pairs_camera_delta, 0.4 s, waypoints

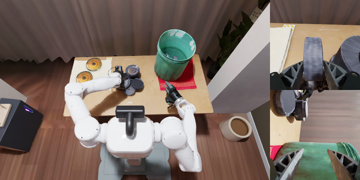R 228 -42 1208, -47 -74 49, -5 -53 -85, 49. L -135 -153 1407, 5 -34 94, 100 -2 -6, 33. Camera 1238, -2 -47 -88

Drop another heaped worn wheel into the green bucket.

R: position x=+0 y=+0 z=+0 rotation rx=+0.0 ry=-0.1 rz=+0.0 grip=+1 | L: position x=+42 y=-66 z=-139 rotation rx=+7.0 ry=+5.0 rz=+4.9 grip=-33
